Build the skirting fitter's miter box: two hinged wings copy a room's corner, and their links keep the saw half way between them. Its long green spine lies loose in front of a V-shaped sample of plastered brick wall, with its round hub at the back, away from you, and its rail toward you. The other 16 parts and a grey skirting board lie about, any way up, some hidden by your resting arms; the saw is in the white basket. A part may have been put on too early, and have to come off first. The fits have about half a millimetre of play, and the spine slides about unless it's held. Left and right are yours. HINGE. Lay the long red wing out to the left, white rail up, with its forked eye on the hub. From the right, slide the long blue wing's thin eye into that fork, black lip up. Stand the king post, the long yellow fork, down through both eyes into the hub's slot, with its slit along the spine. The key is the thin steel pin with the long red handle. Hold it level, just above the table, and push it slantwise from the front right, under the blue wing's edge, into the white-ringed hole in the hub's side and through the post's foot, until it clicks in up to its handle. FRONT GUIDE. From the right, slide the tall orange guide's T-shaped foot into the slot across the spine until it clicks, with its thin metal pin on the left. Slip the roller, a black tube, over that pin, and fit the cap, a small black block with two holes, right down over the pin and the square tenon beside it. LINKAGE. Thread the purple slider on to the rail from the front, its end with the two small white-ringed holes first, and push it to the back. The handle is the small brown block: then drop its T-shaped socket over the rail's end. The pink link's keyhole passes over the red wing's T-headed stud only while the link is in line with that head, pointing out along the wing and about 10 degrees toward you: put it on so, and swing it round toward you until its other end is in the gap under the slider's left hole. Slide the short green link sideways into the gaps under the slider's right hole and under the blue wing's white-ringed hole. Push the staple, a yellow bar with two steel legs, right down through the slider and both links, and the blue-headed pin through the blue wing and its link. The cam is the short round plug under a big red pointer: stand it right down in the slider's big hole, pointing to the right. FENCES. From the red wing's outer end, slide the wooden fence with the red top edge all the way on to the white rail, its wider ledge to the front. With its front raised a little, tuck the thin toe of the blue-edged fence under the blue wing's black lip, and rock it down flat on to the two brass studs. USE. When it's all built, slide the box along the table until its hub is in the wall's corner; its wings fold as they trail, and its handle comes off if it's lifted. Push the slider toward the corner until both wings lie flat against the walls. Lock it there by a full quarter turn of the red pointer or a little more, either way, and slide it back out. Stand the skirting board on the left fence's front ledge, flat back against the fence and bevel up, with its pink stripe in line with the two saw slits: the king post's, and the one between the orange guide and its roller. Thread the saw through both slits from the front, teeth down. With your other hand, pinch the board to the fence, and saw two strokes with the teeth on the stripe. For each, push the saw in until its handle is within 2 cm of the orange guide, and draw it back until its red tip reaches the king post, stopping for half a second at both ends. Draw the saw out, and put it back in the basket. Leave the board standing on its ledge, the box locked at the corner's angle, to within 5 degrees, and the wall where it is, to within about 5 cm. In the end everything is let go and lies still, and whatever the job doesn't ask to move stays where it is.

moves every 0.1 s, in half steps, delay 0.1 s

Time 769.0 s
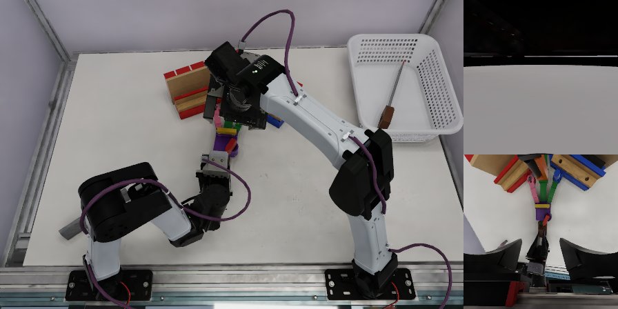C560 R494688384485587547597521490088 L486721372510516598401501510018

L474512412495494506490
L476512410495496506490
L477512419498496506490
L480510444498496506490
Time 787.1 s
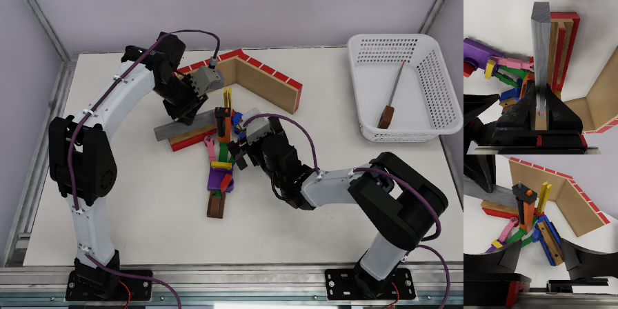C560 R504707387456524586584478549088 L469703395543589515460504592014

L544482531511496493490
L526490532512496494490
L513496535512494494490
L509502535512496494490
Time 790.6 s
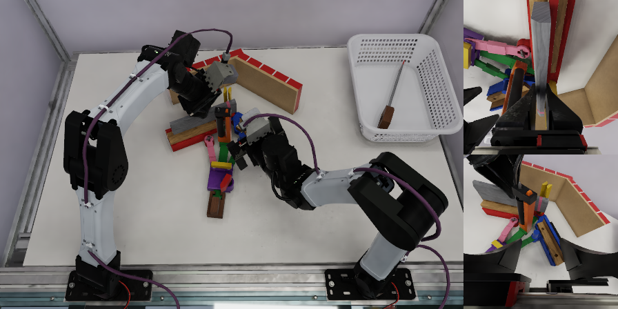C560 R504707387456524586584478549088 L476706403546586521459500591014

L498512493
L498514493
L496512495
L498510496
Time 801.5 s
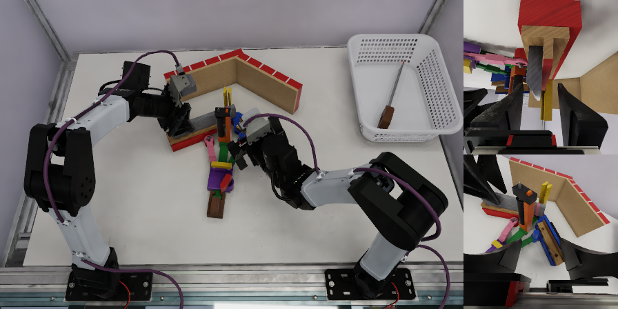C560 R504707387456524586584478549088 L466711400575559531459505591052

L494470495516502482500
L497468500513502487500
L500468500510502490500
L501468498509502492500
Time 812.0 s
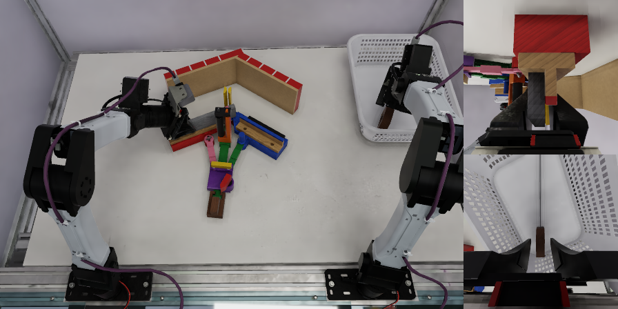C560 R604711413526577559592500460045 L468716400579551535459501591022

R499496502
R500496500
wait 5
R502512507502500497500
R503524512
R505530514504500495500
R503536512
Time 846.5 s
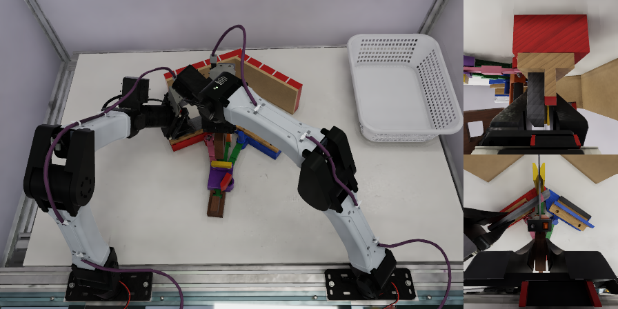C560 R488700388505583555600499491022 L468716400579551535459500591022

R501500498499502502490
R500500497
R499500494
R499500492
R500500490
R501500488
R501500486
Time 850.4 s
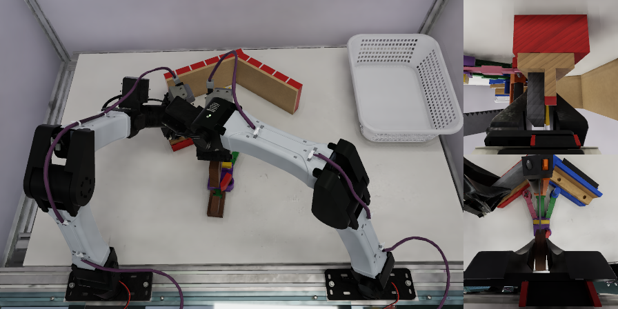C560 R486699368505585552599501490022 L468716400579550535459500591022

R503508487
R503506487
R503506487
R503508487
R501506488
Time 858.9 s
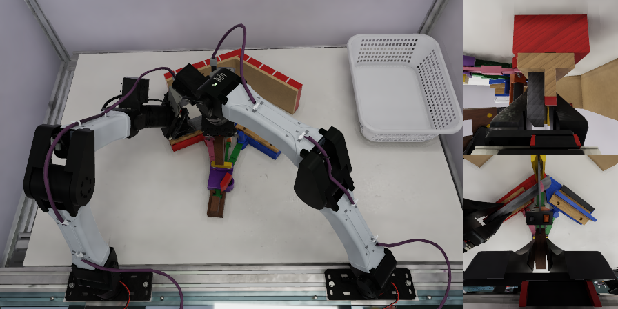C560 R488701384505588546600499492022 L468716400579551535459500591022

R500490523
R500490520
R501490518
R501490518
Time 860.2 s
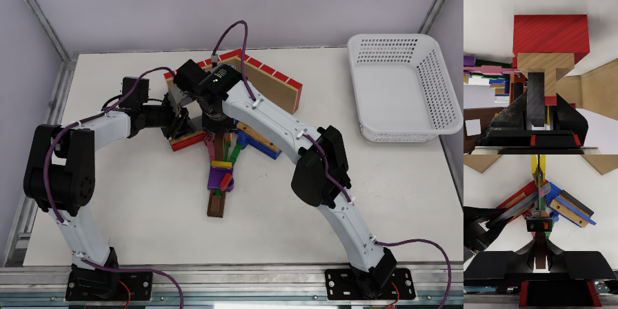C560 R488701387505588547600499491022 L468716400579551535459500591022

R499492502
R500492503
R500492503
R500494503
R500494503
R500494503
R500494503
R499496502
R500496500
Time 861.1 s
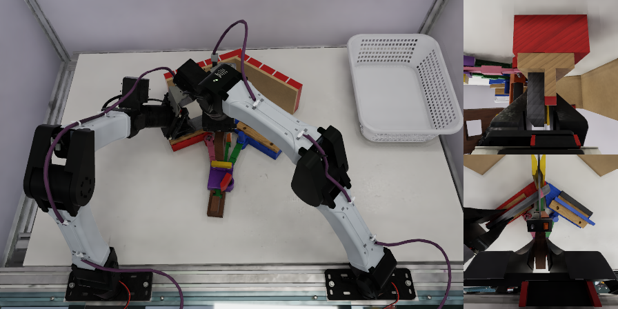C560 R488700387505588548600499491022 L468716400579551535459500591022

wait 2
R502500497496500502490
R503502492492500501490
R502502494492500501490
R501504493489498501490
R501512493489498501490
R498520496487498500490
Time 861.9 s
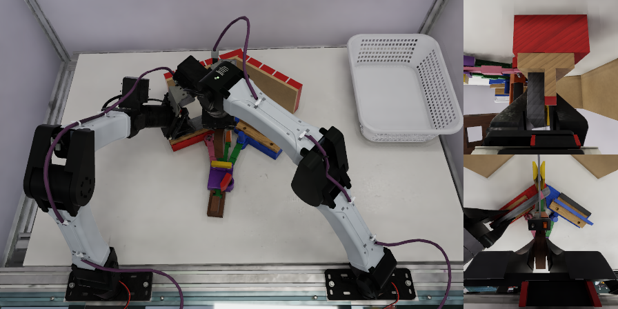C560 R488697388504587549600501491022 L468716400579551535459500591022

R498528493487498497490
R496528492487498497490
R499530489487498497490
R499530489488498499490
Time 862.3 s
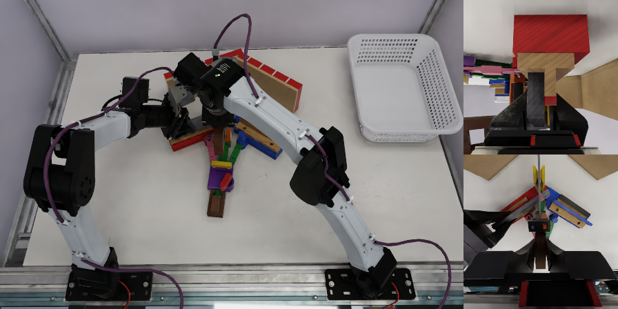C560 R488697389504587549600501490022 L468716400579551535459500591022

R499530489488498499490
R499530489488498499490
R499530489488498499490
R499528489488498499490
R499528489488498499490
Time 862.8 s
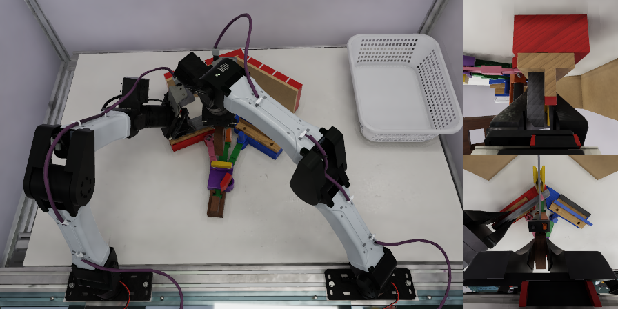C560 R488697389504588548599501490022 L468716400579551535459500591022

R499524489491498498490
R499514492494498498490
hold
hold
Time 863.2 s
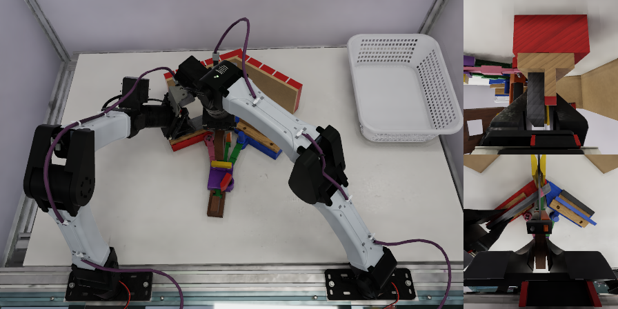C560 R488701387504590544600500490022 L468716400579551535459501591022

hold
hold
hold
hold
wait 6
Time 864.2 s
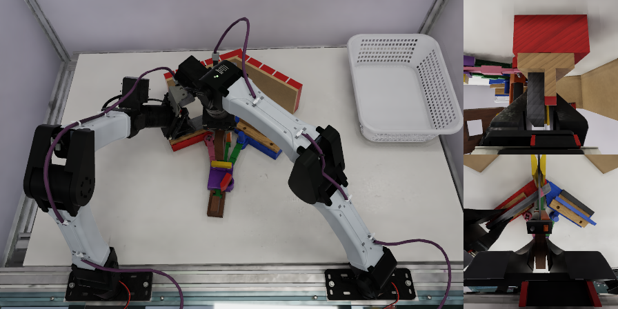C560 R488701387504590544600500491022 L468716400579551535459501591022

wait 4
R502498501499500502490
R502498501496500502490
hold
R500500503
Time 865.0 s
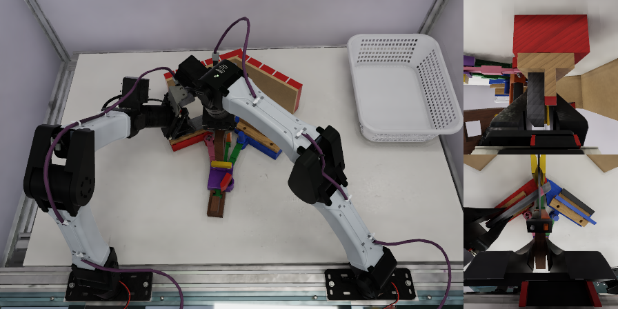C560 R488701387504590543600500491022 L468716400579551535459501591022

R499502502
R498502499
R498502496
R498502493499502502490
R497502490
R497502488
R498502486496502502490
R498502483
R499502479
R497502475
R498502470
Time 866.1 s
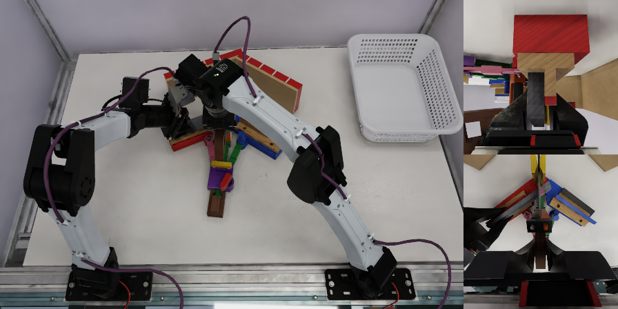C560 R488700387504591542600500491022 L468716400579551535459501591022

R497502465
R497502458494502501490
R495500454493500502490
R496498449492500501490
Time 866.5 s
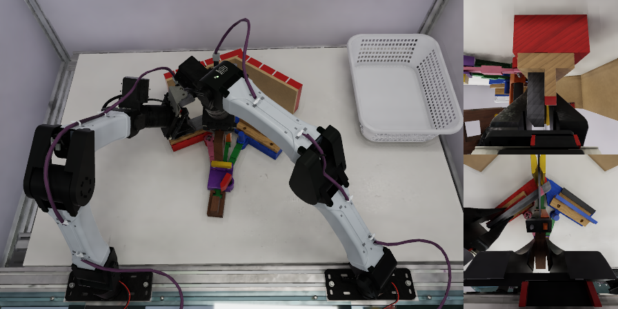C560 R488701387504590544599501490022 L468716400579551535459501591022

R494498445492500501490
R494498442492500501490
R495498441492500501490
R495496441490500503490
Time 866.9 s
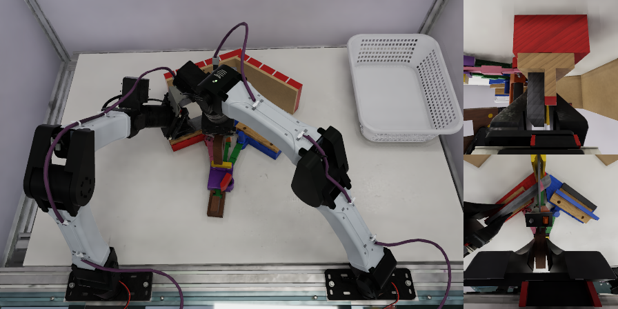C560 R487701384504590543599500489022 L468716400579551535459501591022

R496496444490500503490
R496494446492500504490
R497494445493498502490
R497494445493498502490
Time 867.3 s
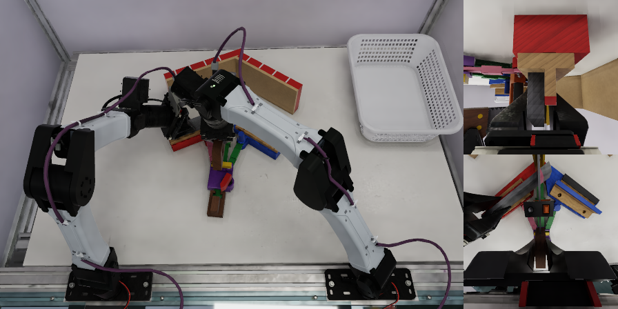C560 R487701380505591542599500489022 L468716400579551535459501591022

R495492448493500502490
R495492454495500504490
R497492455495500504490
R500492452495500504490
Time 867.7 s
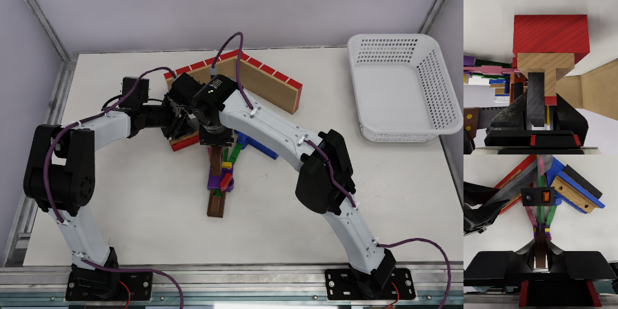C560 R486702376505591541599500490022 L468716400579551535459501591022

R498490453
R497490455
R496490459
R498490460
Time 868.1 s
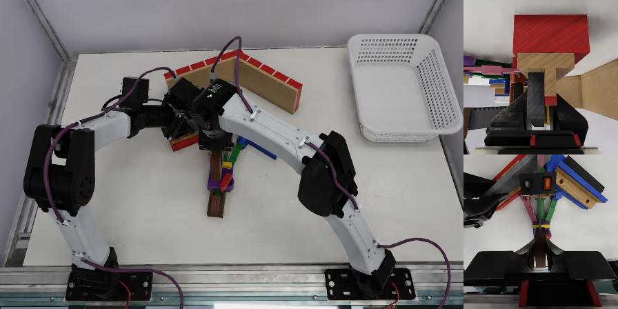C560 R486702373505591540599500490022 L468716400579551535459500591022

R499490462
R499490462
R500488464496498502490
R498488466
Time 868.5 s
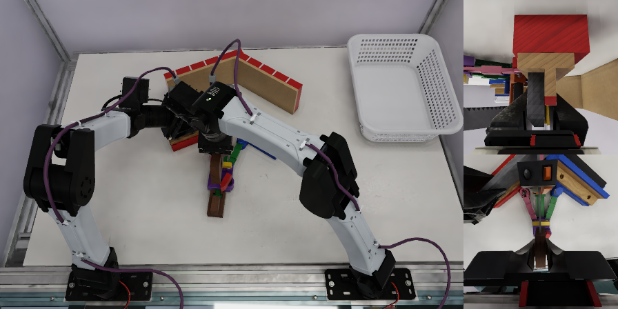C560 R486702371505592540599500490022 L468716400579551535459501591022

R500488467
R500488467
R500488467
R502488468
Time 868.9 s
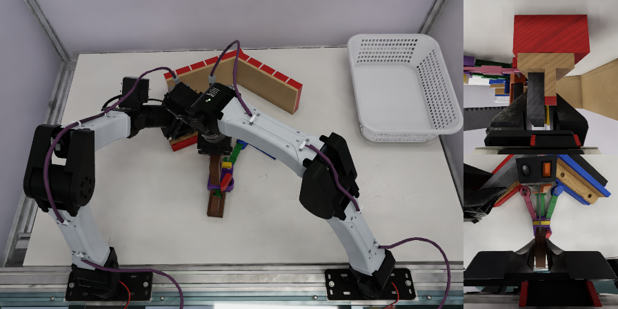C560 R486702370504592540599500489022 L468716400579551535459501591022

R500488470
R502488471
R501488476
R501490486
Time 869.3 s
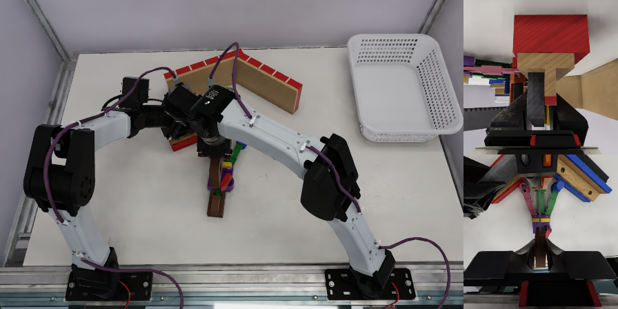C560 R486702368504592539600499491022 L468716400579551535459501591022

R500492497
R502496504
R501496508
R501496508
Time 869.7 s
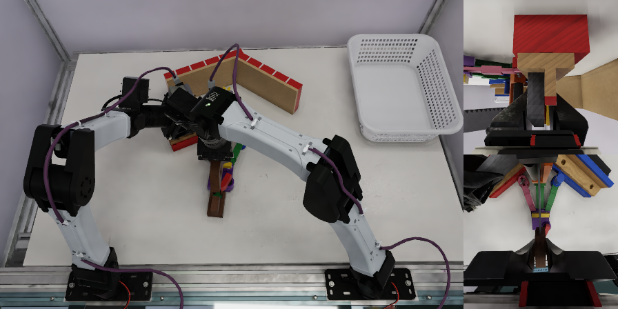C560 R486701365504593537600500491022 L468716400579551535459501591022

R501498508
R501498508
R501498508
R501498508
R499498507
R499498507
R499498504
R500498503500500500490
R500498500
R500498500497500500490
hold
R499498502
R498498503496500502490
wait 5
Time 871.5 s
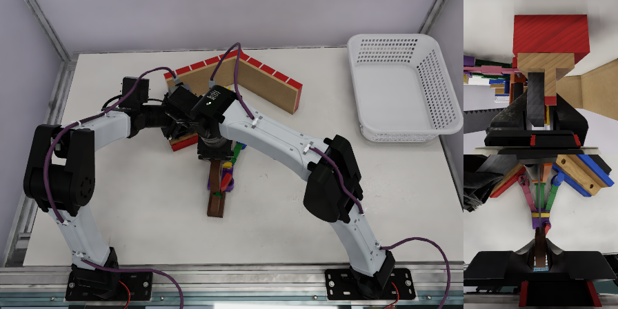C560 R486700365503593536600500491022 L468716400579551535459501591022

R498504503
R499508502
R497510500
R498510503
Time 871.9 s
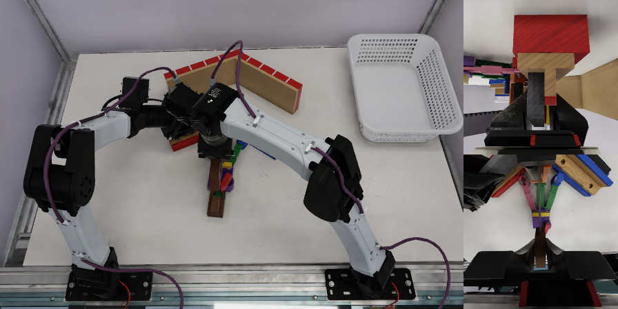C560 R486699365502593536600501491022 L468716400579551535459501591022

R498510503
R499510502
R499508502
R497508500
R497504500
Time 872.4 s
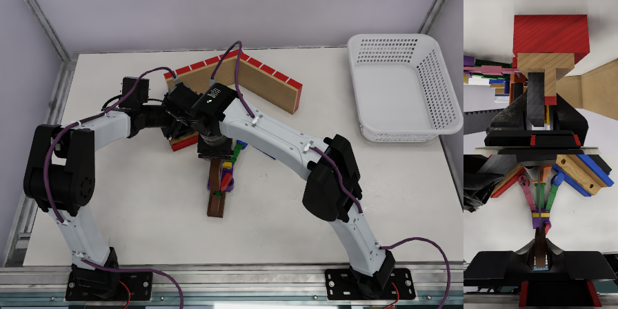C560 R486700365503593535600501490022 L468716400579551535459501591022

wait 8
R501502498497500500490
R501504496496500499490
R500504497
R500504497
R500504497494500501490
R501502496
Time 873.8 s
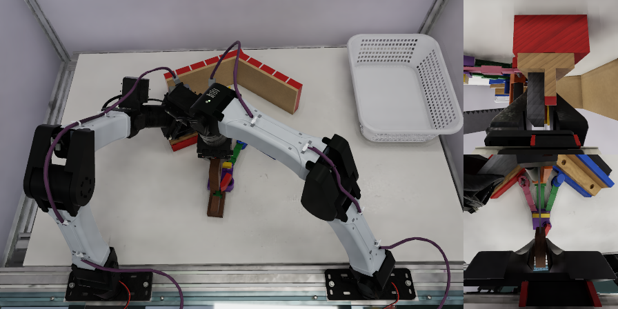C560 R486700366503593536600500490022 L468716400579551535459501591022

R501502496
R501500496
R501500496
R501500496
R501500496
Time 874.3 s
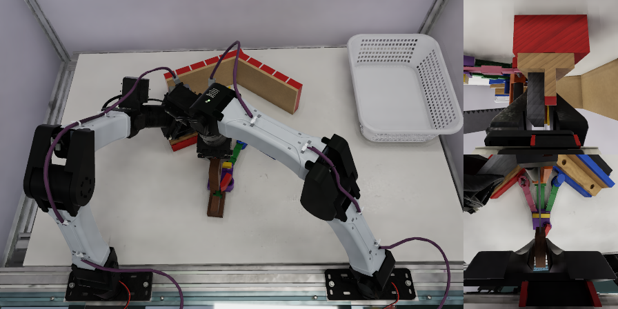C560 R485700366503593535600500490022 L468716400579551535459501591022

R501502496
R501502496
R501502496
R501502496
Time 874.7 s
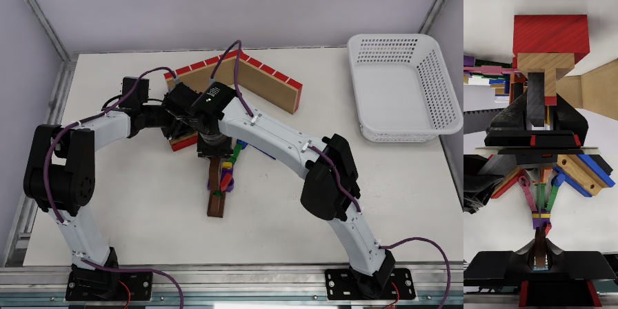C560 R486700366503594535600501490022 L468716400579551535459501591022

R501502496
R501502496
R501502496
R502502497
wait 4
R501496498503500500490
R499492502506500499490
R500492497506502499490
R501494496506502499490
R500494490506504499490
R499494482506504499490
R499494469506504499490
R497492458504506501490
R497486442503506502490
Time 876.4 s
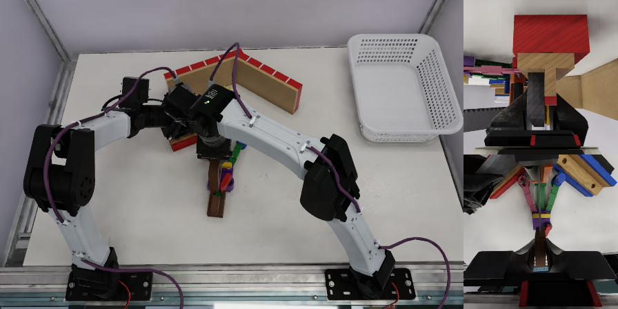C560 R485701366504593535599500490022 L468716400579551535459501591022

R496478426505506504490
R496474416504506505490
R496470416505506506490
R500468442508506506490
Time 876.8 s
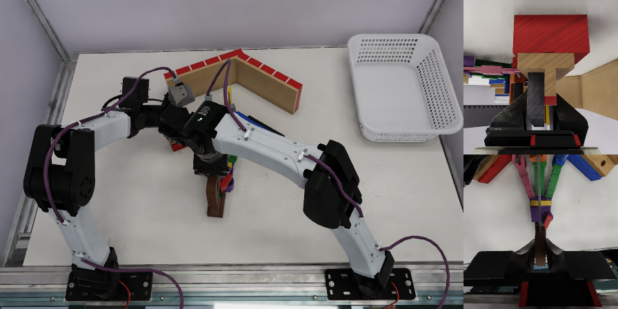C560 R484704355506594533599498490022 L468716400579551535459501591022

R501464453509506507490
R503460464512506507490
R503458464514506508490
R503458470514504508490
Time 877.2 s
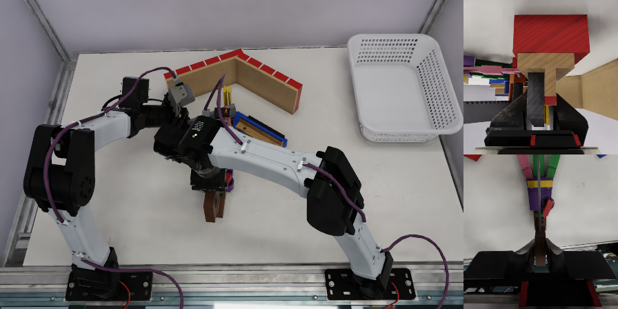C560 R483705347506595531599497489022 L468716400579550535459501591022

R503458470514502505490
R504458478514502505490
R507460485514502505490
R508460486514502505490
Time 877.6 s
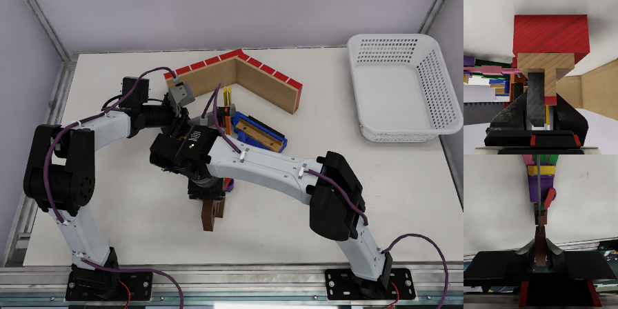C560 R482705342506595531599497490022 L468716400579550535459501591022

R509460485514502505490
R509460485514500505490
R510460487514502505490
R512462494514502505490
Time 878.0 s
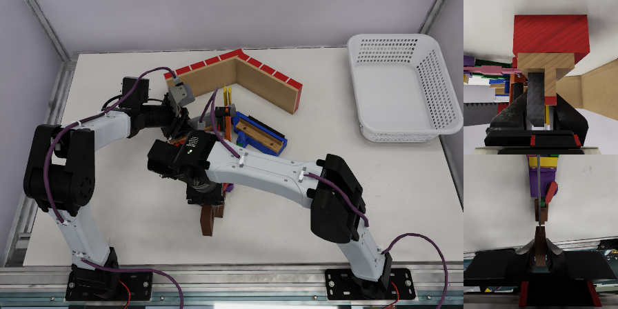C560 R481705339505595531600497492022 L468716400579550535459501591022

R512462501514504505490
R513462503514504505490
R512460504514504505490
R512460504514504505490
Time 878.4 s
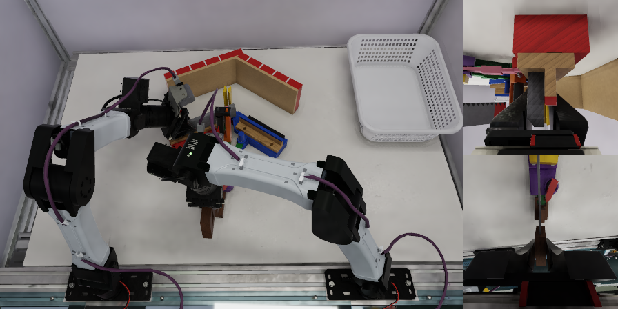C560 R481705338505595531600497492022 L468716400579550535459501591022

R511464506514504505490
R511474509513504503490
R509490512510502497490
R504504511506502495490
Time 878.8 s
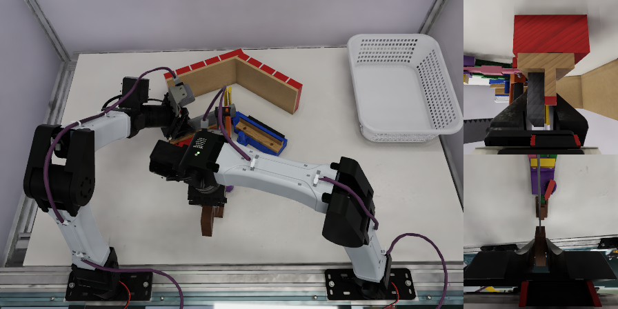C560 R482699337501594534600502491022 L468716400579550535459501591022

R501510508
R498510503
R496510502
R496510502
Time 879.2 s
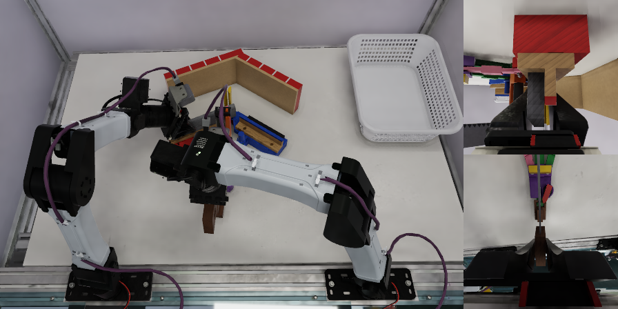C560 R483698338503593537599501490022 L468716400579550535459501591022

R496510499
R496510499
R496508499
R496504499
hold
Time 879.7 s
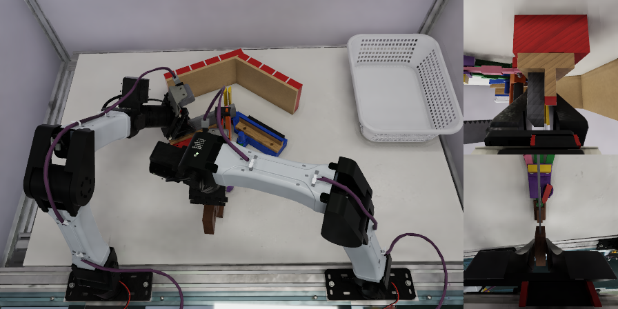C560 R483700338504593537600500490022 L468716400579550535459501591022

R497498500
R497496500
R497498500
R497496500
R497496500
R497496500
R497498500
R497498500
R497496500 L500500500500500500531
L500500500500500500531
L500500500500500500528
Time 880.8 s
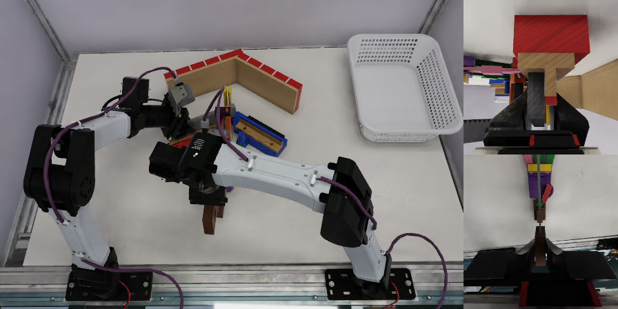C560 R483700338504593536600499490022 L468716400579551535459501591037

hold
L500496503
L500498503
L500496503
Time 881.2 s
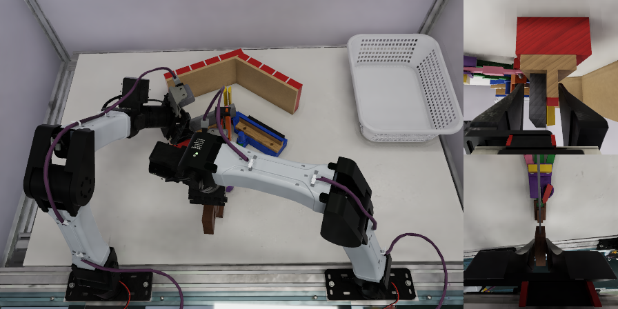C560 R483700338504593537600500490022 L468716400579551535459501591052

R498494483 L496488502
R497488468 L494478501
R490458470502500507490 L490462497
R492430478503500512490 L488446496
R496394492507502521490 L484420485
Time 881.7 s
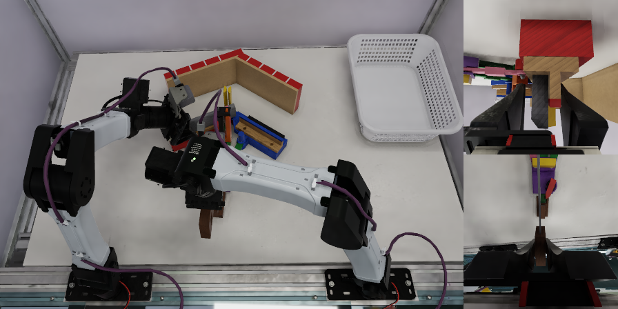C560 R480697335501593537600502492022 L467716399579552534459503591052

R504372501510504526490 L480396480507500498500
R526368522510506526490 L476372469510500497500
R544366544512508524490 L475360458511500496500
R560394566509510517490 L478378453508502496500
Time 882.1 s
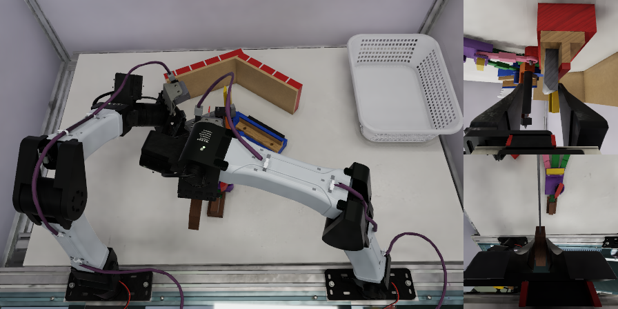C560 R477681336489591541598516492022 L465706394578552534459503591052

R569422581508510509490 L480402454505502496500
R567450580505508504490 L483424459
R562466573503504500490 L485450473
R559468568503500502490 L490460487
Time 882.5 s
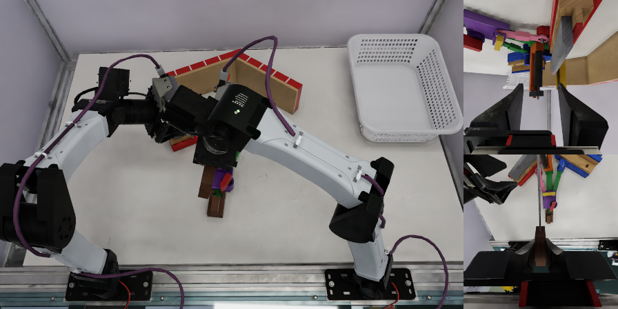C560 R485670347487588545597521486022 L463695388579551534459502591052

R557468567503500502490 L491466498
R560470566503500502490 L492466507508500499500
R558466565505500504490 L493464509508500499500
R558470565505500504490 L493464509511500499500
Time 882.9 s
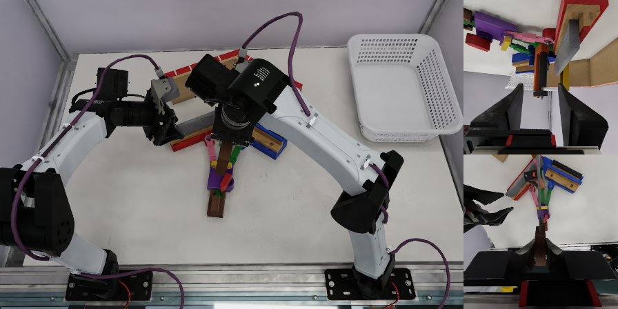C560 R493668360491588547596520482022 L463694385579552532460505591052

R562472563505500504490 L495466509510500497500
R562476563505498504490 L498480503507500498500
R562476563506498505490 L500488503
R562476561508498506490 L502498501
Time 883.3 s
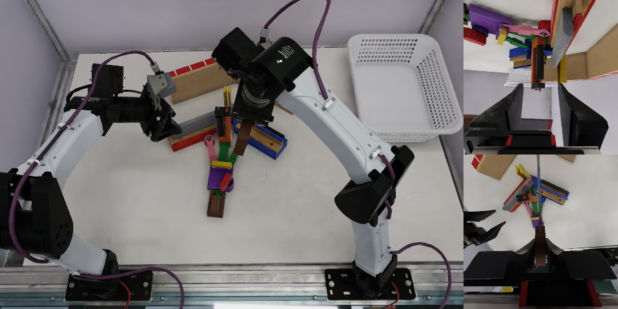C560 R504667371494588547596518479022 L462690386579550535459501591052

R562474561509498505490 L499500502
R562474561511498506490
R564474557511498506490
R566474559511500506490
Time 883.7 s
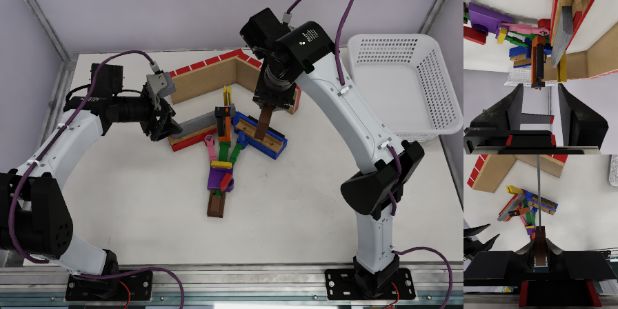C560 R517667381498588547596515476022 L462689386579550535459501591052

R568474555511500506490
R571476552512498504490
R571474552512498504490
R571476552515498504490
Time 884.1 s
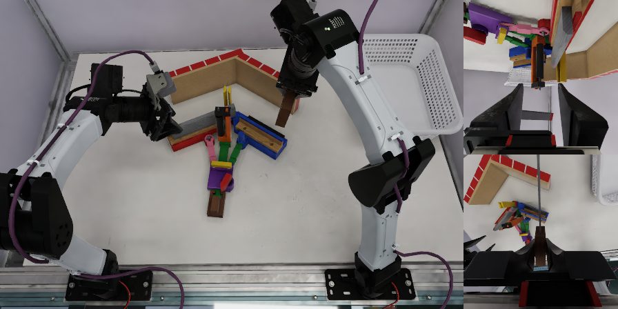C560 R529666389502588548595513472022 L462689386579550535459501591052

R572476548513498503490
R573478546513498503490
R574480545513498503490
R577482544513498503490
